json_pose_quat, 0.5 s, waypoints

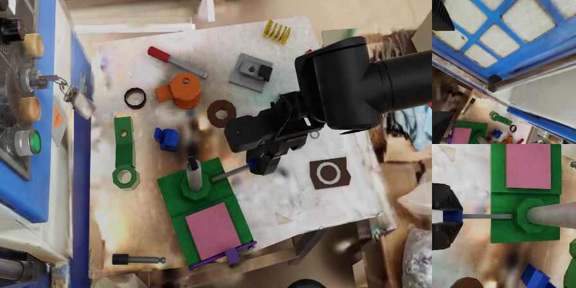R 362 -272 42, 11 24 -97, 91 -41 0, 16. L 265 234 528, 54 -9 -84, -16 -99 0, 108. Camera 169 35 1039, 26 -26 -93, -71 -71 0
{"right": {"position": [0.362, -0.272, 0.042], "rotation": [0.071, -0.832, -0.540, -0.110], "gripper": 0.016}, "left": {"position": [0.265, 0.234, 0.528], "rotation": [0.024, 0.956, -0.077, 0.282], "gripper": 0.108}}

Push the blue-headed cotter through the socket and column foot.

{"right": {"position": [0.364, -0.268, 0.040], "rotation": [0.075, -0.829, -0.543, -0.113], "gripper": 0.000}}
